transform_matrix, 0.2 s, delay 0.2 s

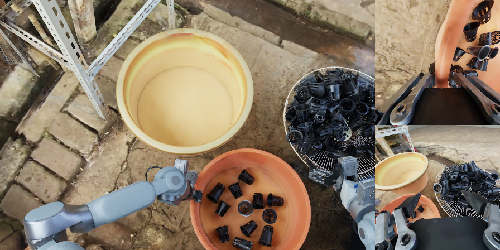R 416 -322 389, 78 23 -59, 28 -96 1, 101. L 293 41 96, -3 -31 -95, -8 -95 31, 17. Camera 111 66 1452, 33 2 -94, 7 -100 0
right matrix: 0.565 0.283 0.775 0.416 0.171 -0.959 0.225 -0.322 0.807 0.005 -0.590 0.389; gripper: 0.101
left matrix: 0.996 -0.081 -0.032 0.293 -0.086 -0.947 -0.308 0.041 -0.005 0.310 -0.951 0.096; gripper: 0.017

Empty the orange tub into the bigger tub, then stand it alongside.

left matrix: 0.971 -0.231 -0.054 0.301 -0.237 -0.949 -0.208 0.044 -0.003 0.215 -0.977 0.160; gripper: 0.000
